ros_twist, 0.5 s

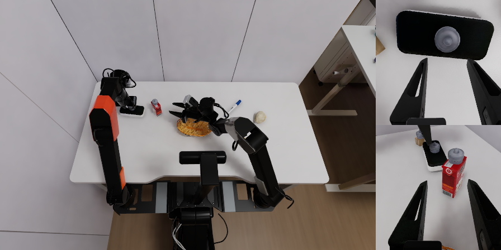R 382 104 128, 35 93 -15, 93 -36 -1, 44. L 420 329 77, 23 -1 -97, -1 -100 0, 44. Camera -167 38 937, 49 -1 -87, 0 -100 1

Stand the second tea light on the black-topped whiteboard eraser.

right_twist: {linear: {x: 0.000, y: 0.000, z: 0.000}, angular: {x: 0.00, y: 0.00, z: 0.00}}
right_gripper: {position: 0.045}
left_twist: {linear: {x: -0.084, y: 0.000, z: 0.040}, angular: {x: 0.00, y: -0.01, z: 0.00}}
left_gripper: {position: 0.045}
